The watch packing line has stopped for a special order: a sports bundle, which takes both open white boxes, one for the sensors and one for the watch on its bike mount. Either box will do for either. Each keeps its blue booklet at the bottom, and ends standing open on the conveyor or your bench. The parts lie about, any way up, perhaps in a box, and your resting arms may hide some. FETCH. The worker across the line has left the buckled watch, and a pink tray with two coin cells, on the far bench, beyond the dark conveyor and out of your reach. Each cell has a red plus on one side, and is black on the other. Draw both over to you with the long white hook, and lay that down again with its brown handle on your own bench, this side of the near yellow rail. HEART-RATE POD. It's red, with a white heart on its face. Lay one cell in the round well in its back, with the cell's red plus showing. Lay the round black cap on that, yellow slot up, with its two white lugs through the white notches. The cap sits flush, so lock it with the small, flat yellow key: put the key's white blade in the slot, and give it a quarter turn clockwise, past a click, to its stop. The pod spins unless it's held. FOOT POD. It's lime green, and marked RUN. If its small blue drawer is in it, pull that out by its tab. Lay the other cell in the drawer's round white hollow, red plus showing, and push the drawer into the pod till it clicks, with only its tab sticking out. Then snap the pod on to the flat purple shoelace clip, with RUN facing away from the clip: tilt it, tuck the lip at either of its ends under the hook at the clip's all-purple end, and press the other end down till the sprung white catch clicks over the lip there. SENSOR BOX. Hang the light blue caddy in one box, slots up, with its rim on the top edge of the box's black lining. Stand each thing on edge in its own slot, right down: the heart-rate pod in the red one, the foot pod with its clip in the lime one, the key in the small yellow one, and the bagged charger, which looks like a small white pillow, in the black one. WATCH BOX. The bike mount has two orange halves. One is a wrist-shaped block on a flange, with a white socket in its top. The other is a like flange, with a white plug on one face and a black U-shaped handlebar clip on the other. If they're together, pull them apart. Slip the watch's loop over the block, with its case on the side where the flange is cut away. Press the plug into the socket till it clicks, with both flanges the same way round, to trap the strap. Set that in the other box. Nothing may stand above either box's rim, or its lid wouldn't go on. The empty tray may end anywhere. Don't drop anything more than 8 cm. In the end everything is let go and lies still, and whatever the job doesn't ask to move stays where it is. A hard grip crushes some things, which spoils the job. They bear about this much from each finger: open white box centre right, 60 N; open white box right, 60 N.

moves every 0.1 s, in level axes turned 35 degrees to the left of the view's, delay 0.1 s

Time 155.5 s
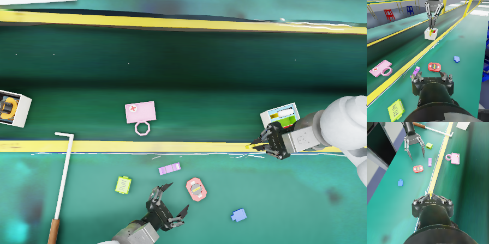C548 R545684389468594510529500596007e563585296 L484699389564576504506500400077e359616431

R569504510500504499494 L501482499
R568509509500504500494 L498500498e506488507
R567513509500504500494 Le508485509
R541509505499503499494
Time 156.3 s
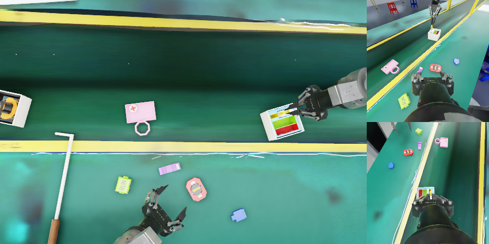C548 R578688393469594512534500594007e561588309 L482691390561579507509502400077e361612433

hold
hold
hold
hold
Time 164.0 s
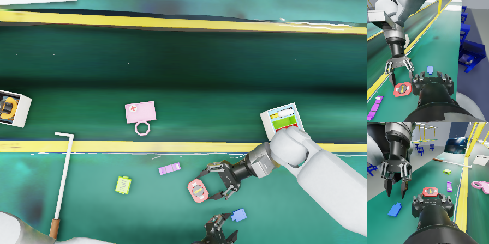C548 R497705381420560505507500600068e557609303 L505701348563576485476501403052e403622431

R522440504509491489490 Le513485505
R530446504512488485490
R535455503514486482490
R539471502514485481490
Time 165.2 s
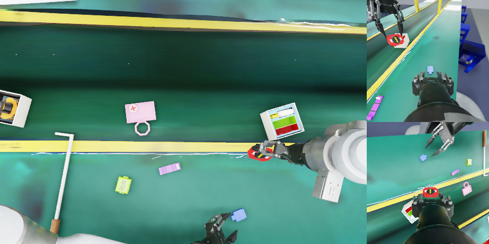C548 R547682380486597520434475571068e561586278 L505701349563576485476501403052e408616432

R537498498514484481490 Le507493501
R537503497513484481490
R539507498513484480490
R538516497513484481490
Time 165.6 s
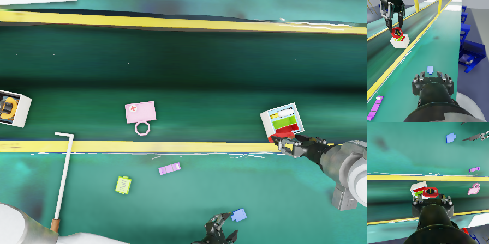C548 R566682380509591540413488547068e558586265 L505701349563576485476501403052e410614433

R538524495513485481490
R522519494506493490490
R505509493
R500498503
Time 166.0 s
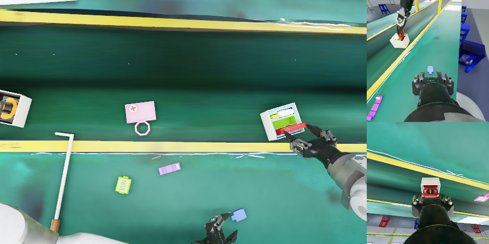C548 R578689379519582554405501532068e556587258 L505701349563576485476501403052e410614433

R500498503
R500498503
R499498503
R499498502
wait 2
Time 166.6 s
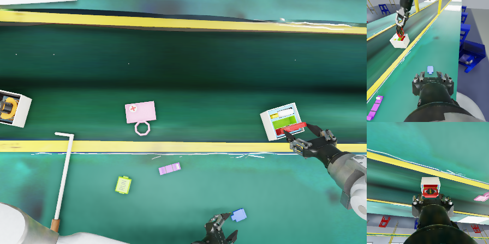C548 R578689379519582554405501532068e556587259 L505701349563576485476501403052e410614433

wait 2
R499505500
R499509500
R500509498
R501508498
R501507499
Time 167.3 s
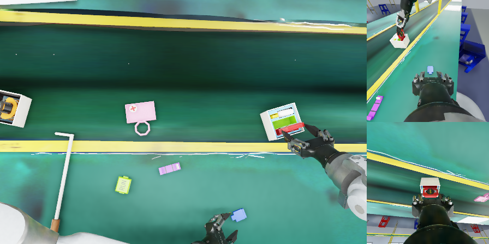C548 R577691380519582554405501532068e556587259 L505701349563576485476501403052e410614433

R500509498
R501510498
R501510498
R501506498
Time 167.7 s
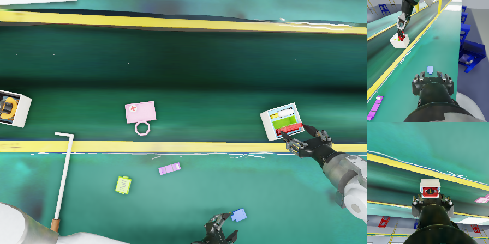C548 R577694380519582554405501532068e556588260 L505701349563576485476501403052e410614433

R500503498
R501502499
R501502499
R501502499
R500502499
hold
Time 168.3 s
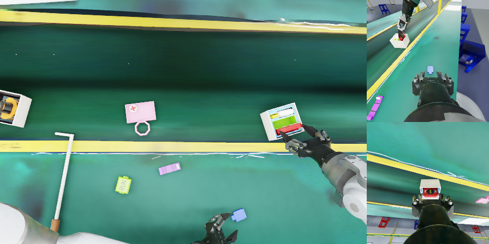C548 R577695379519582554405501532068e556588261 L505701349563576485476501403052e410614433

hold
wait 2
R501504500
R501508500
R500509499
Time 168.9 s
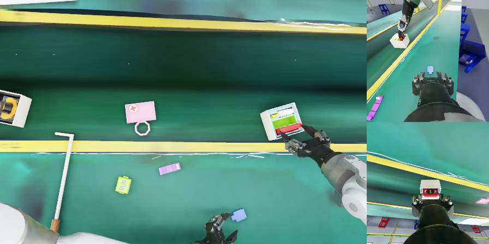C548 R578696379519582554405501532068e556589261 L505701349563576485476501403052e410614433

R499508499
R499508500
R499508500
R500507500
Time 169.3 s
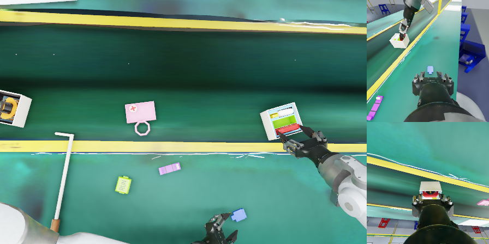C548 R577699379519582554405501532068e557590262 L505701349563576485476501403052e410614433

R500504499
hold
hold
hold
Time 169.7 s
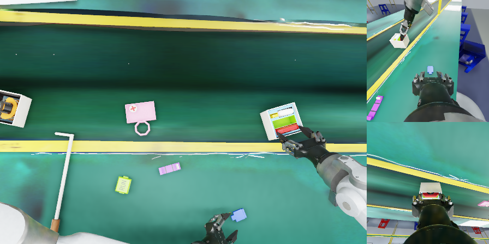C548 R577701379519582554405501532068e557590263 L505701349563576485476501403052e410614433

R500500500499500500514 L510510498500500500487
R500500500499500500507 L520519495500500501487
R500499501500500500505 L518523496500499501491
L513522499
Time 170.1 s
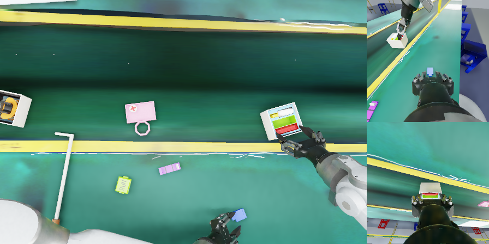C548 R577701379519582554405501532075e557590263 L510706347563577485476501403040e414616430

L506515500
L501508500e495510496
R499483498500500501500 L500502499500501500461e494508498
R497466495500501502500 L499501499499500500461
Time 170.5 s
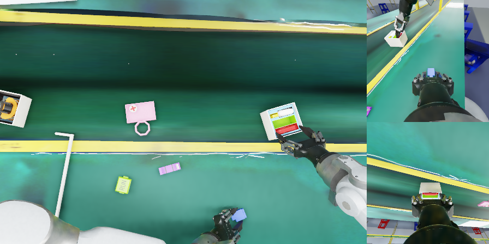C548 R577700379519582553405501532075e557590262 L512711347563577486476502403035e415620428

R486472499501507514471 L500500500500500500471
R473488501502513527471 L500500499500500500471
R472495501501515531464 L500500499500500500471
R476496500500516530479
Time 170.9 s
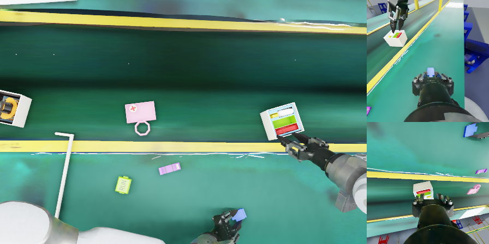C548 R568691378502585553414475544047e556587259 L512711347563577486476501403030e414620428

R475497500500516530488
R472499500499516531500
R472500499498517532500 L496488507493495499490
R472499500497518532500 L492476513487491497490
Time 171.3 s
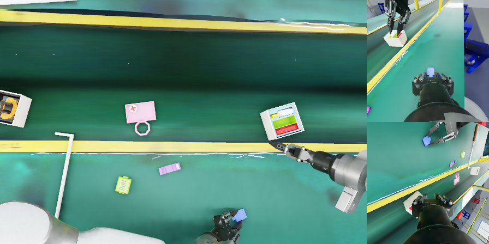C548 R555689379475579556448440561031e556588259 L512710347563576485477500403030e412621428

R472501498494518531500 L487476521479485495490
R470502498493518532500 L483481522472482493490e423508507
R469501498492518532500 L479487528470480493490e418509500
R469502497491518532500 L480487528470480493490
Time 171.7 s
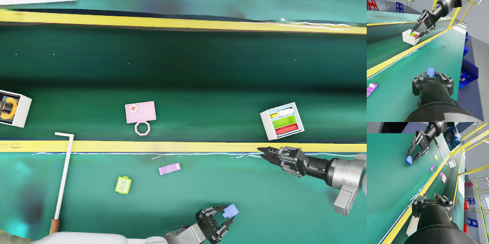C548 R543686381456566561500432574031e556590261 L507702357573564477498468405030e388621432

R468501498490519533500 L481486529471480493490
R467502497489518533500 L481486531472479493490
R467502497488518533500 L481487531472479494490
R466502498487518533500 L481488531471480494490
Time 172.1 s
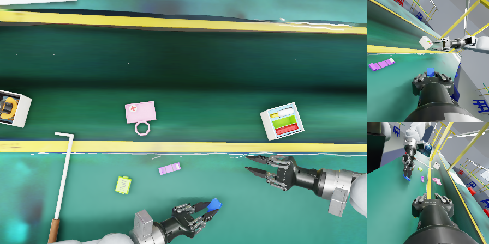C548 R531684381445550567552457574031e556592261 L499695368586545477518430431030e362622429

R463501497486517534500 L482488532471480493490e459503480
R462500497486516535500e496513496 L481489533472479493490e463504478
R463500498486516535500e495514495 L481488533472479493490
R464499499486516535500 L481488532472480493490
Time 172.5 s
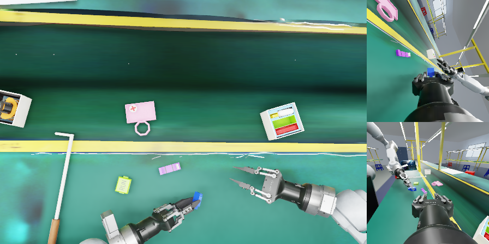C548 R519683382443535575581506559031e555595261 L492689381595528488524406475030e346622421

R462498498486515535500 L481488532472480494490
R461498498485515535500 L480488531472480494490
R461498497485515536500 L489491516484489496490
R461497498486515536500 L497497502497497499490
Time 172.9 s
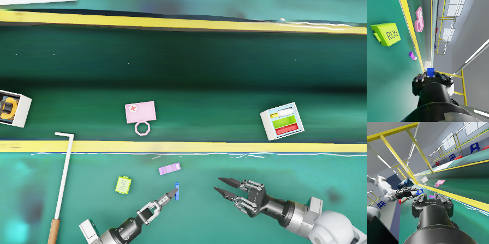C548 R507682383449522583575558531031e554599260 L484685394598518507517403519030e338621416

R461499498486515536500 L501498500e498502496
R461498498487515536500
R461497498487515537500
R461497498487515537500e490522495
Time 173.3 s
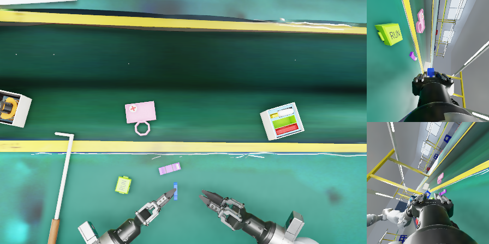C548 R495682383461515591538593501031e552605259 L484684394598518508516403520030e337622415

R460495498488515537500e488524494
R462495499488515537500
R475495500494508521500
R489495500499501505500
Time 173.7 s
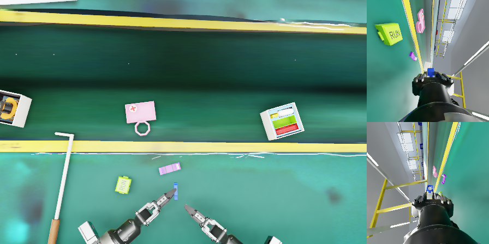C548 R481682382474515595487597481031e548613259 L484684394598518508516403520030e337622415

hold
hold
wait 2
R502501506500499500494
R503502511500498501494
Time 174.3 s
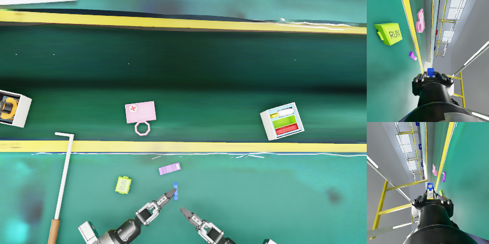C548 R480682383473515595485597480030e548614259 L484684394598518508516403520030e337622415

R503503513501498501495
R502503511
R501503507
R499502506
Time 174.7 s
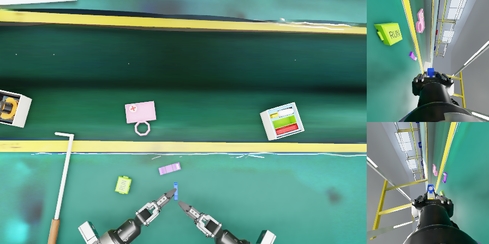C548 R481682387472514595484597481025e548616261 L484684394598518508516403520030e337622415

R498502507
R498501508
R498501508
R499502505500499500476
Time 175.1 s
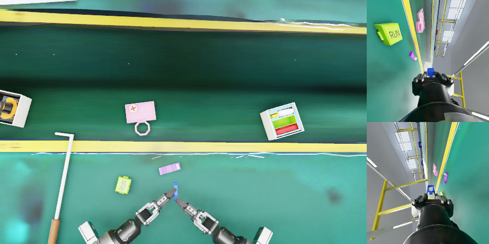C548 R480683389471514595484597481025e548617262 L484684394598518508516403520030e337622415

R500501502500499500476
R500500501500500500486
R500500501500500500488
R500500501500500500488
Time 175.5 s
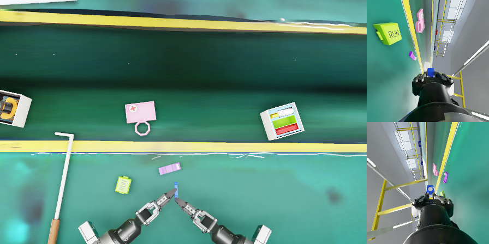C548 R480683390471515594484597480013e548618263 L484684394598518508516403520030e337622415

R500500501500500500488
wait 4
L499500500499500500514
L499500500499500500514
L500500500500500500511
hold
hold
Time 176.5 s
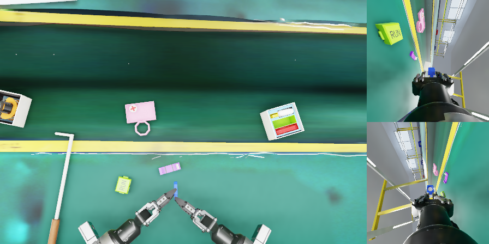C548 R480683390471514594484597480013e548618264 L484684394598518508516403521042e337621414

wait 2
R497505498502493490490 L486497500
R494510497505486480490 L471494498
R496516503506482474490 L467498501502501504500
R494520508506480470490 L473498505504503506500
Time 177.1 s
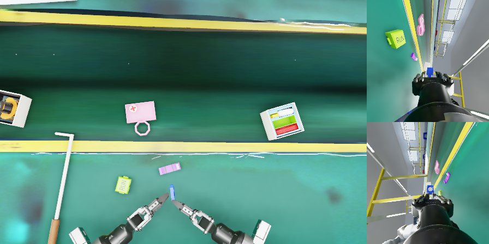C548 R477685390460516590506599485013e550617266 L476683394598519509517403519042e333616415

R492518512507480469490 L491502522509504514500
R491517511507479469490 L507509536514505521500
R491517511506479469490 L516502543517505520500
R492516512507479469490e505500522 L515504543517506520500
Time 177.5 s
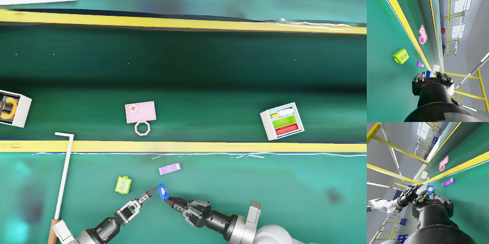C548 R473693394445531577552585504013e553615274 L473688405591541507541409503042e330607417

R490515512507478470490e504501524 L515505542516506521500e513503510
R491515513507479470490 L516505543516505521500e520511511
R491514513508479469490 L515505542516505520500
R489515510507479469490 L514506544517506521500
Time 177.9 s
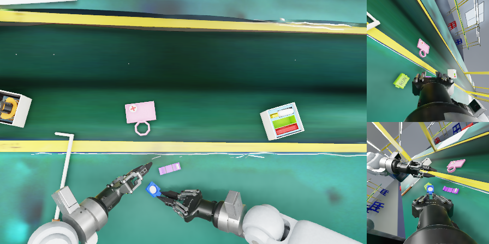C548 R469700398441551563579552533013e555615286 L478692421573567513568429479042e337608423

R487514510507478470490 L514508545517506522500
R486513511507478470490 L515508545517505521500
R489515509505483477490 L513510545516505522500
R490516505504487484490 L512511545516505523500
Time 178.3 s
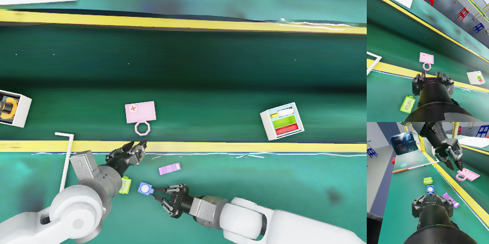C548 R465707402450569552579511561013e556614301 L483696439550582526583462459042e355613431

R498513501502494491490e496505512 L512510547517505522500e557512510
R500505500e498504501 L511511546516505523500e558511505
L506507529509501513500
R502501500 L502501513503499503500
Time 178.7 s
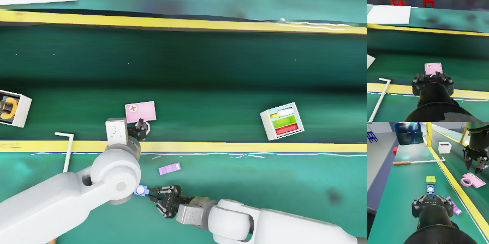C548 R462710403453573550574501567013e554615307 L487700455527587542585499448042e377616435

R502501500 L496502504
L498501501
L498501501
L498501501
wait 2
